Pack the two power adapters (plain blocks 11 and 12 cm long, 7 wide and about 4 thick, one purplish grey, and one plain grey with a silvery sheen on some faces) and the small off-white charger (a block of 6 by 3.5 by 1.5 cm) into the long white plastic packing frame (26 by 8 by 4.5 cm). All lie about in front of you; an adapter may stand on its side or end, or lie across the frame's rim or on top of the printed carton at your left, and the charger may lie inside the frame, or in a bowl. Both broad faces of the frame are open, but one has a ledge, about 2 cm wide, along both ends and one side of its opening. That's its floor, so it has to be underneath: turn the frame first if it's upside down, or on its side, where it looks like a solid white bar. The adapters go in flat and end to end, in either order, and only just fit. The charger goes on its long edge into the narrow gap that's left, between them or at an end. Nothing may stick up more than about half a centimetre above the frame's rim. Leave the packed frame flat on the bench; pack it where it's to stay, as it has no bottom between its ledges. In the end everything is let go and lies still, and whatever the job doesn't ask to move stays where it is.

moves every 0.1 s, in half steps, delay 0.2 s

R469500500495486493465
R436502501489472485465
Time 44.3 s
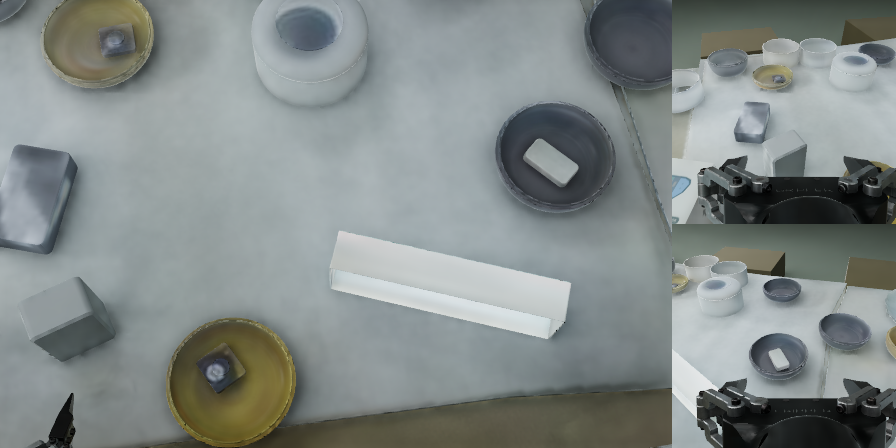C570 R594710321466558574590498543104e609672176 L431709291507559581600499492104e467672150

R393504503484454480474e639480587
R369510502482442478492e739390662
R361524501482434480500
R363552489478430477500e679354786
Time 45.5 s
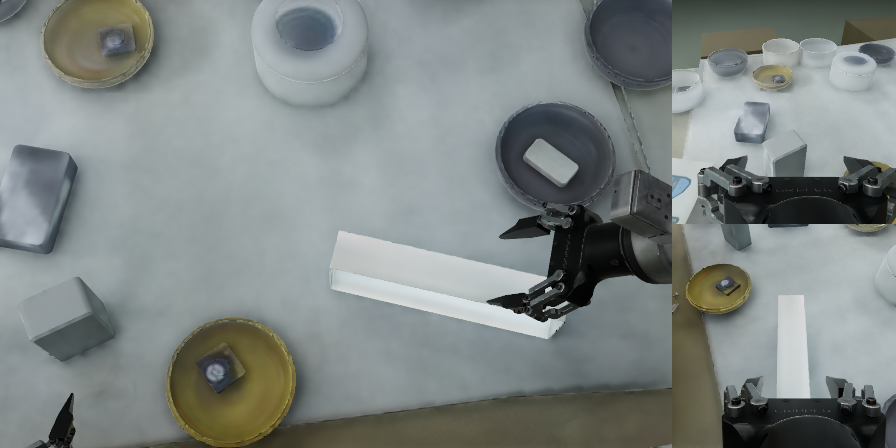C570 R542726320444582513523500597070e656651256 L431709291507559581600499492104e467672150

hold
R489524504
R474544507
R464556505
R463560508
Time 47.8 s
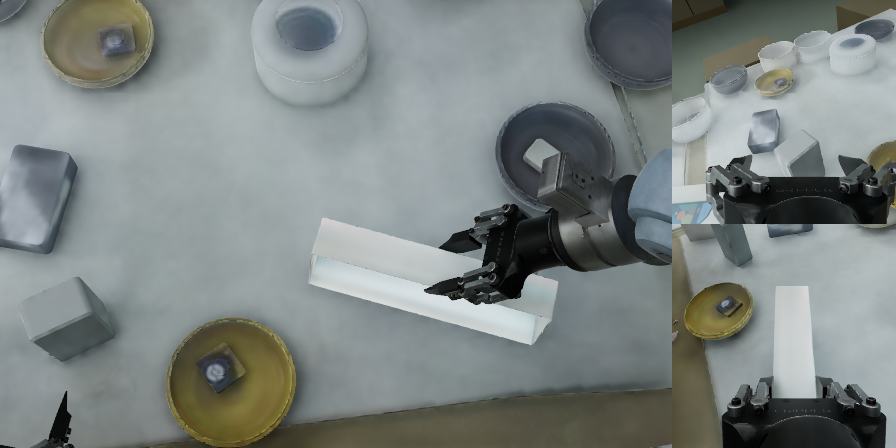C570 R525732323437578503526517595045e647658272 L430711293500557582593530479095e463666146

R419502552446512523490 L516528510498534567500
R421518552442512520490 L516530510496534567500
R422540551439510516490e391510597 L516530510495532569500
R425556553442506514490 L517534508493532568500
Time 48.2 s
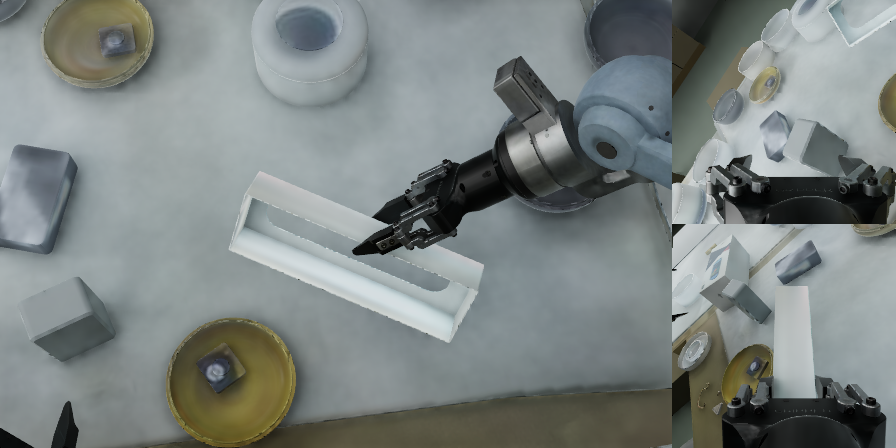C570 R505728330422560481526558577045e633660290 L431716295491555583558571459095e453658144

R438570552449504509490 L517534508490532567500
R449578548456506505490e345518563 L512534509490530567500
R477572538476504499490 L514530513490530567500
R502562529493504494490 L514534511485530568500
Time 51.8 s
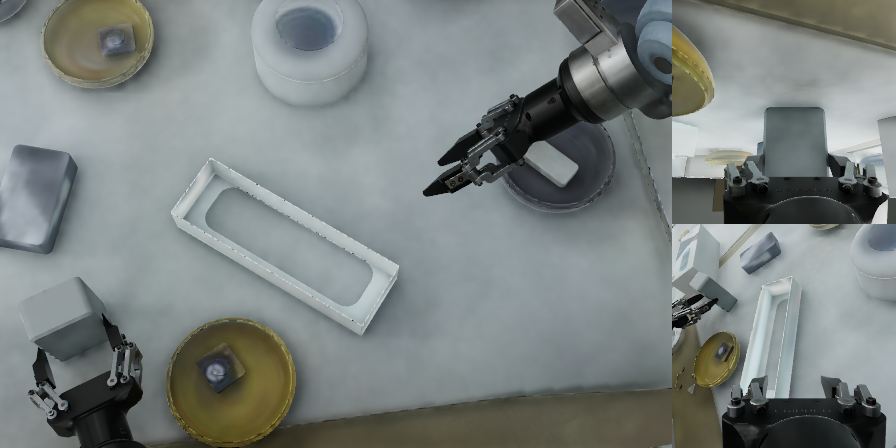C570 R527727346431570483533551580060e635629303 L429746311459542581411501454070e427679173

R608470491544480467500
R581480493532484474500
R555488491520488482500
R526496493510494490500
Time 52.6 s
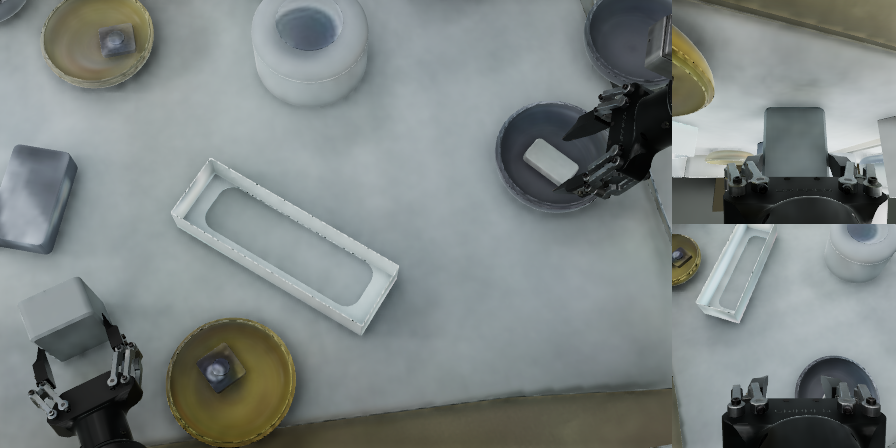C570 R560718346459591510524500597060e652616281 L429746311459542581411501454070e427679173

L503476503497500495490
L507450506495500493490
L526430524485498476490
L543428540472496459490
L550416560475496456490
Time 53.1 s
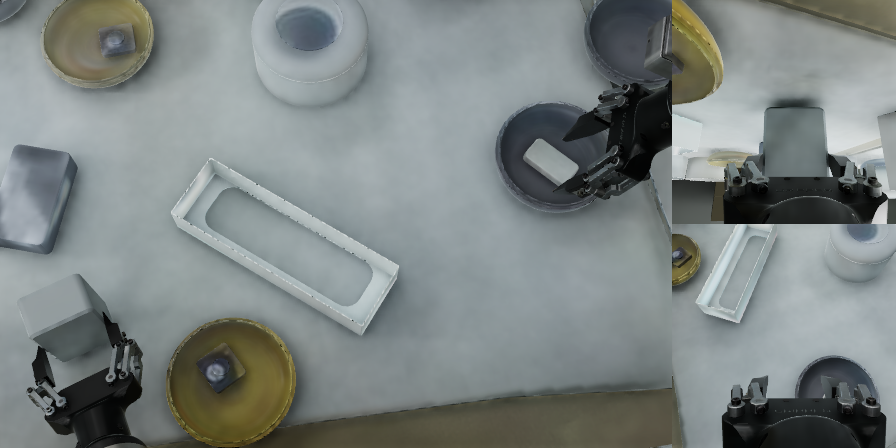C570 R560718346459591510524500597060e652616281 L431743311461550577411503454071e426679174

L548424564474494458490
L546442561470490459490
L543446565468488458490e513564677
L541460564466488460490e365450700
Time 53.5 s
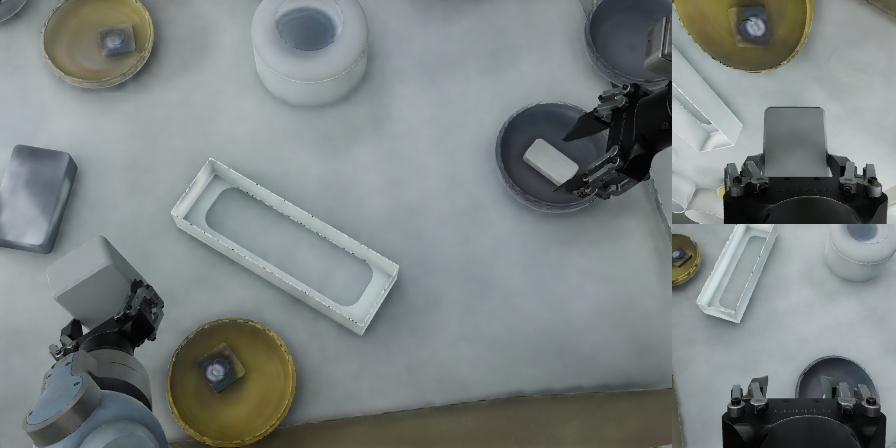C570 R560718346459591510524500597060e652616281 L443734317480579558417518447070e428688190

L537472557461488465490
L528486549451486469490e335334695
L523492552451484471490e411360673
L523502556454484476490
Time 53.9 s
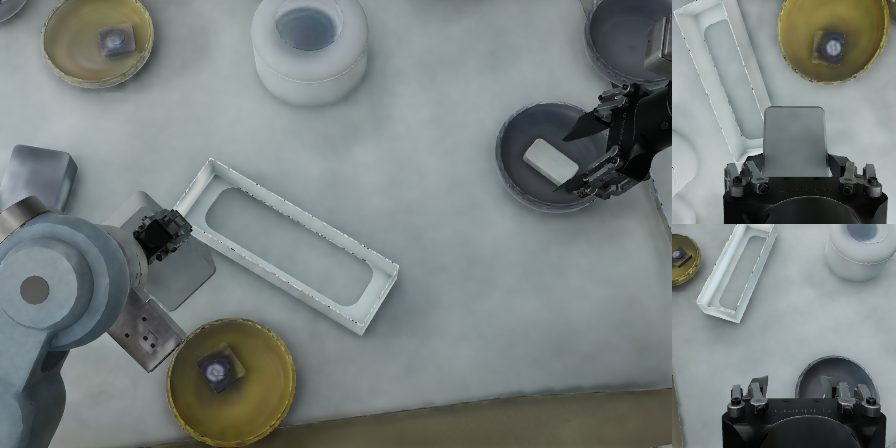C570 R560718346459591510524500597060e652616281 L455729325502593537427527437070e414685221

L529512553452482475490
L534522550452484477490e523426632
L526526551453484482490
L514524540464486488490
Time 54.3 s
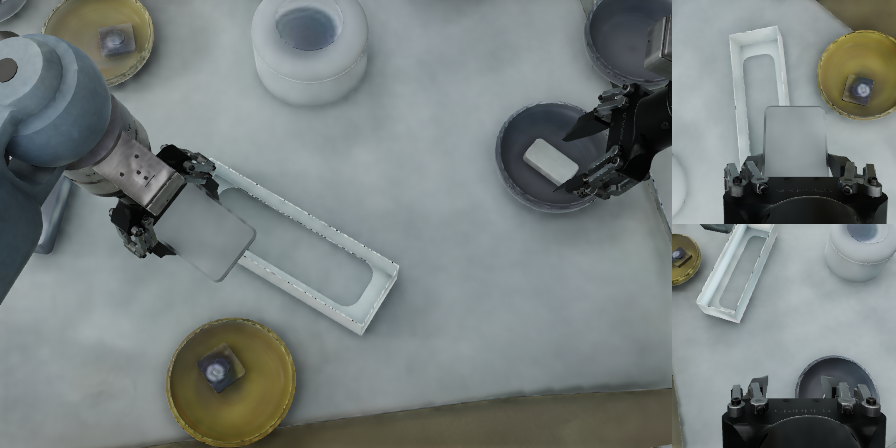C570 R560718346459591510524500597060e652616281 L467730334525597498441514420070e405662256

L506522530473490492490
L497512516486494497490e516470538
L492502509
L493496503
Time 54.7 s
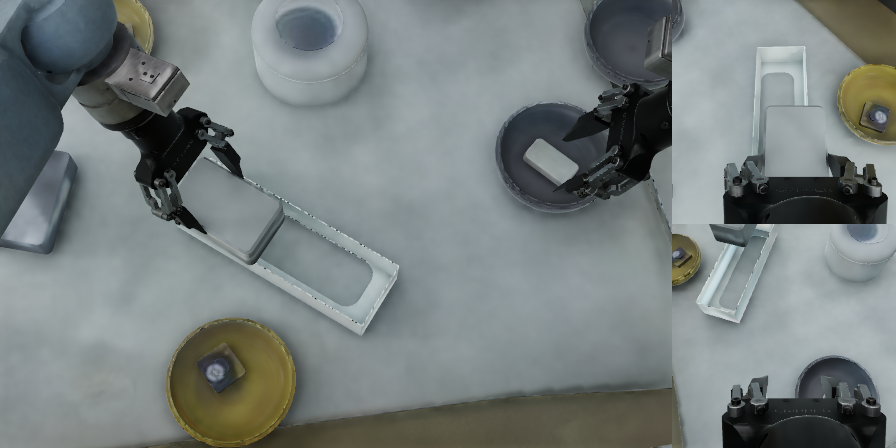C570 R560718346459591510524500597060e652616281 L472734340536591478448500415070e412654274

hold
hold
L507508514498500498490
L515518526
L513526517
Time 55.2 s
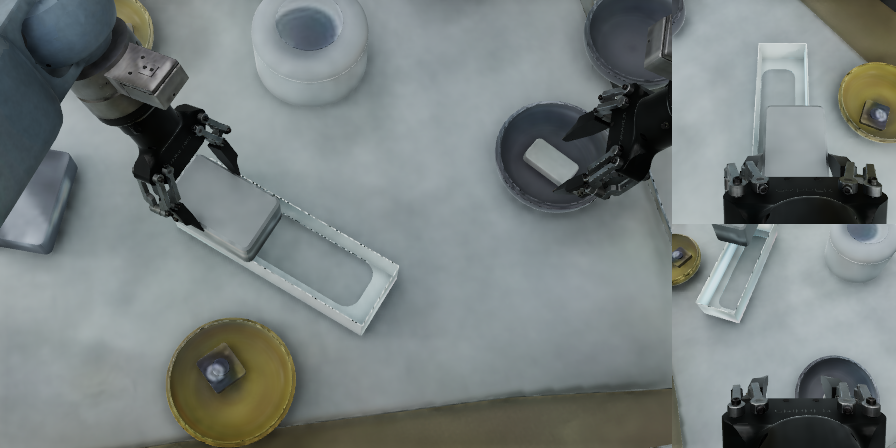C570 R560718346459591510524500597060e652616281 L472735341536591478448499414070e413652276

L503526507e508478518
L496528501e502472517
L488526499
L491524504
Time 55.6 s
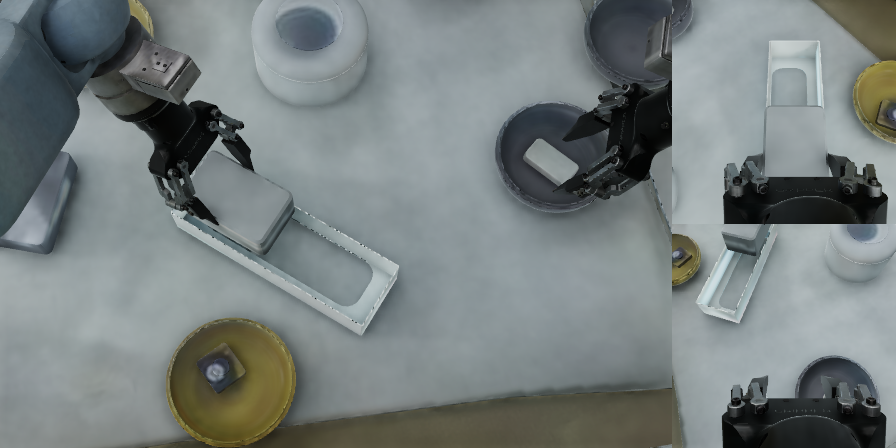C570 R560718346459591510524500597060e652616281 L474739344537590477448500414070e416651279

L495524503e511490515
L491526502e511484517
L487524503
L493512505
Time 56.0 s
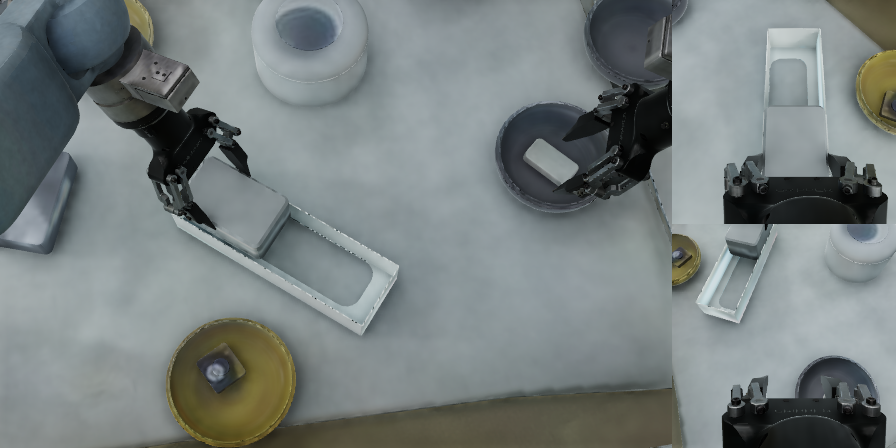C570 R560718346459591510524500597060e652616281 L473744344537590477448499414070e417649281

hold
hold
hold
hold
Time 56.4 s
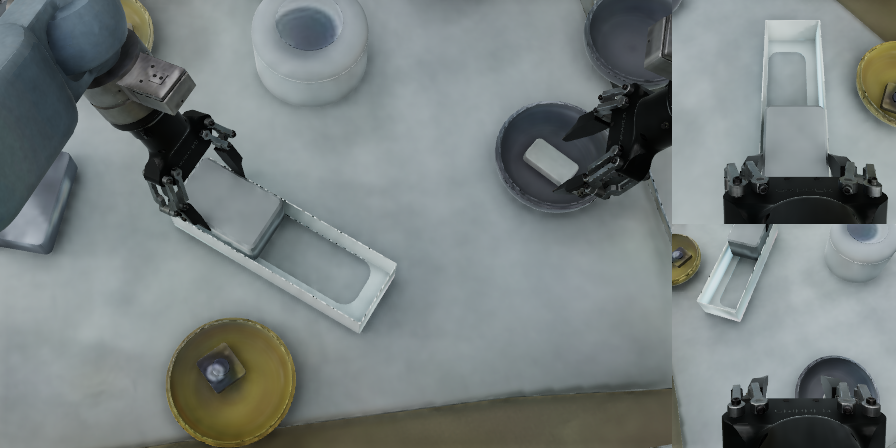C570 R560718346459591510524500597060e652616281 L472746345536590477449499414070e418648282

L500500500498500500514
L500500500498500500514
L500500500500500500511
Le499488504
Le501488506
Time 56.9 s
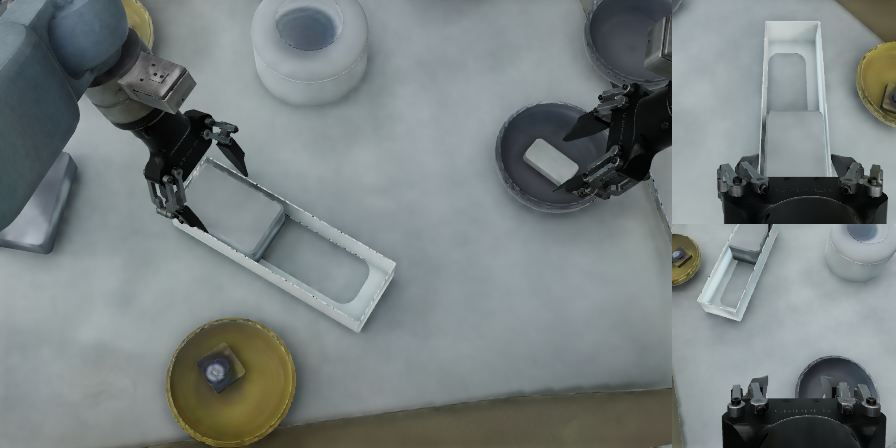C570 R560718346459591510524500597060e652616281 L472746345536590477448499414081e418648282

L494500499
hold
hold
hold
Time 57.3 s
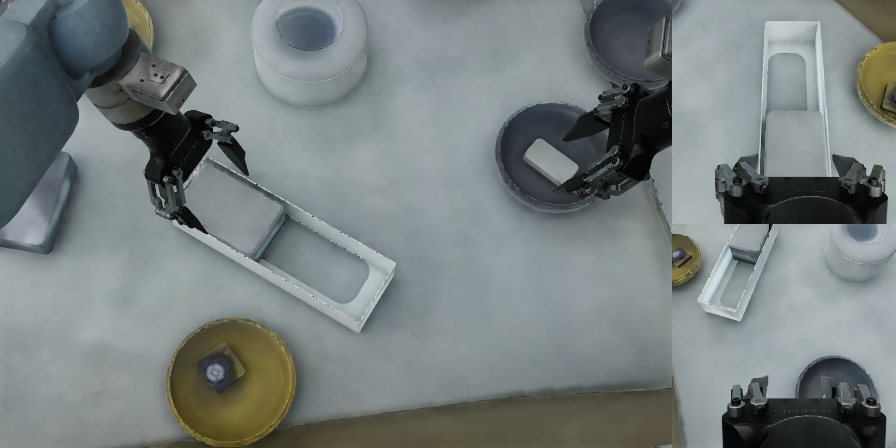C570 R560718346459591510524500597060e652616281 L472746345536590477448499414083e418647283

hold
hold
hold
L489472504500494502500
L478444507499490504500
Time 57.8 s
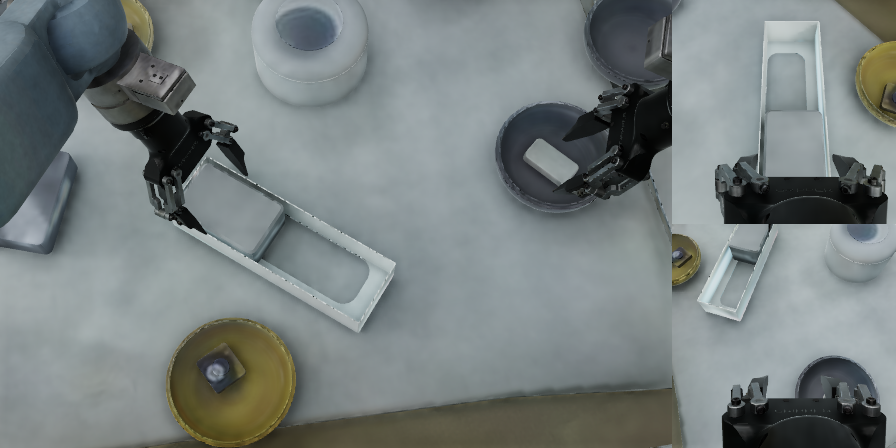C570 R560718346459591510524500597060e652616281 L472746345536590477448499414083e418647283

L449442509497462514511
L427456505495434523511
L415474498495424523507e438458446
L421480497497426522500e446464445
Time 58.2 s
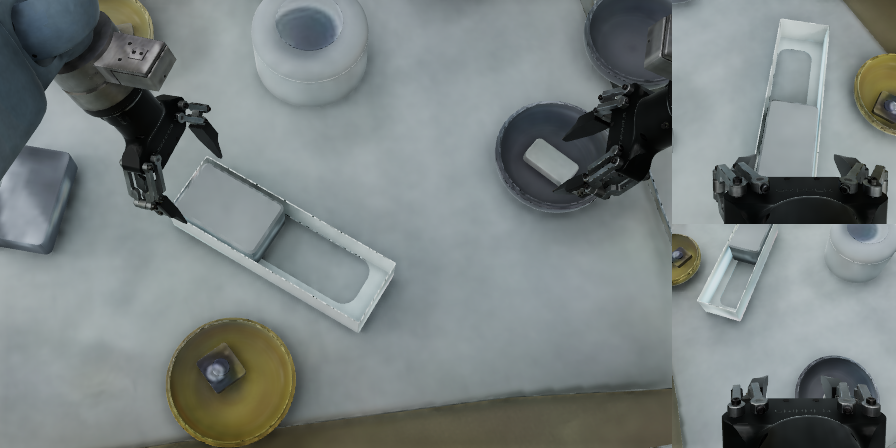C570 R560718346459591510524500597060e652616281 L464738346533593482468493405089e412641279

L417490494498426520500
L421494495499424514500
L419500495502424511500
L420506493504424511500
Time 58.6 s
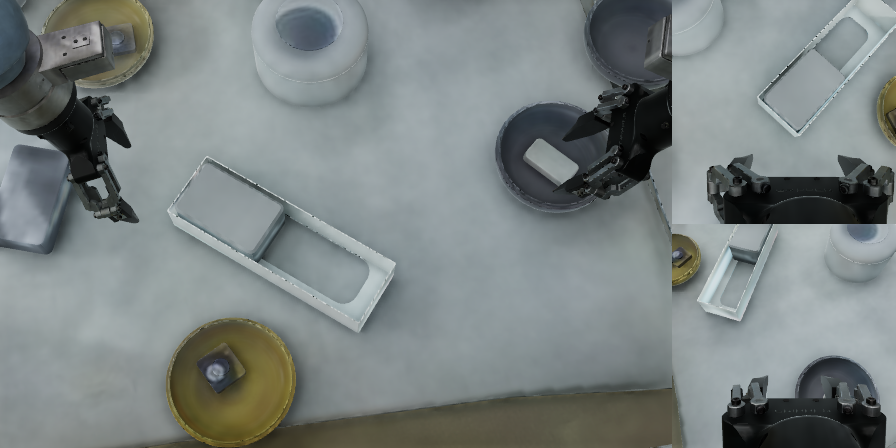C570 R560718346459591510524500597060e652616281 L446735347525597497527491404093e401635268

L420512493505422507500
L383514491503408513500e504332511
L350524486506392511500e493384484
L339532479506386510500e482440459
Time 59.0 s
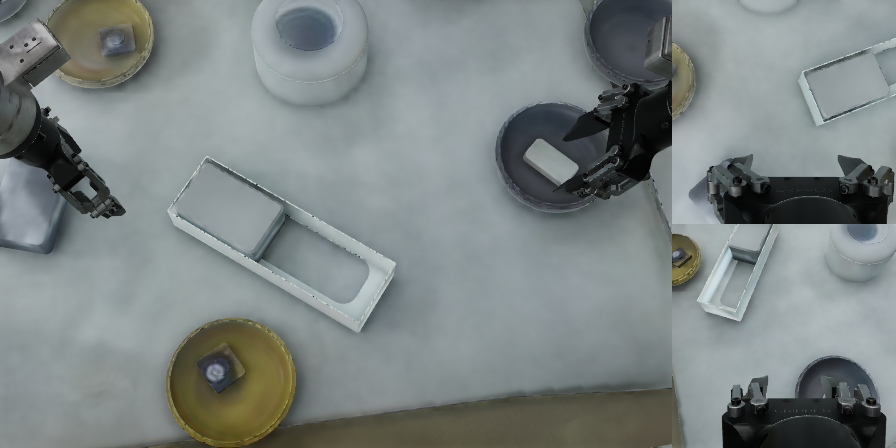C570 R560718346459591510524500597060e652616281 L438735349522597510565493424093e396624262

L360532476505404507500e481476457
L399530474503430505500e484496468
L460516485502474502500
L500502498
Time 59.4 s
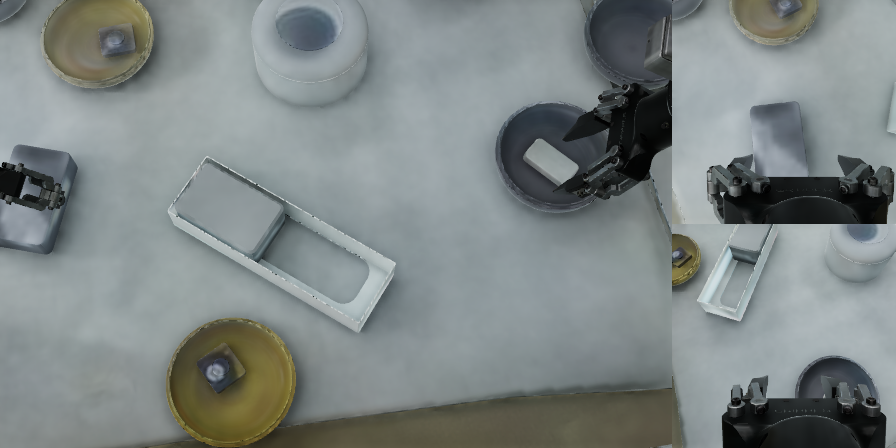C570 R560718346459591510524500597060e652616281 L417739349509597524596498471093e394613258

hold
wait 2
L505526513
L507550526
L507560526
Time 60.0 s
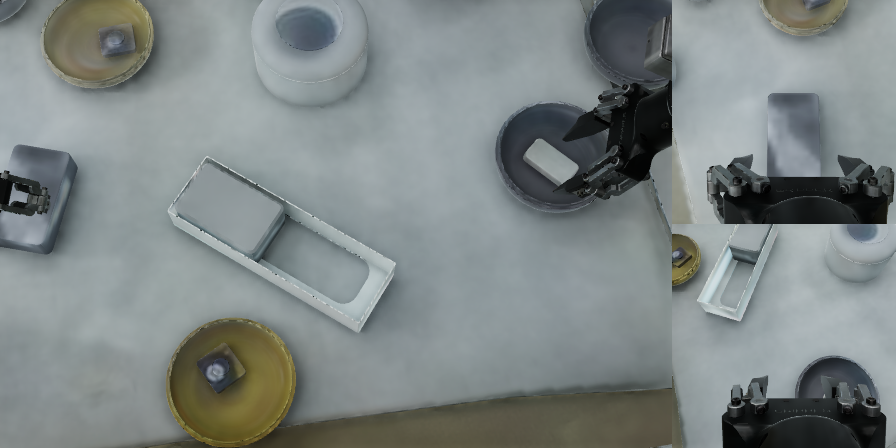C570 R560718346459591510524500597060e652616281 L412742348506597526598499482093e394614257

L503556525e533516556
L501534515500498500466e523504538
L494512501500500502466
L492502498500500502475
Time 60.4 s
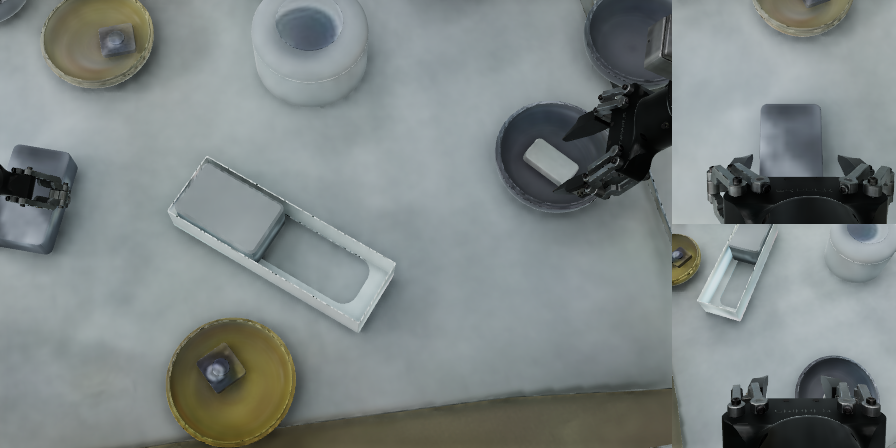C570 R560718346459591510524500597060e652616281 L414752353507596526598498482089e398618266

L498502500498500500489
L498502500498500500489
L498502500500500502489
hold
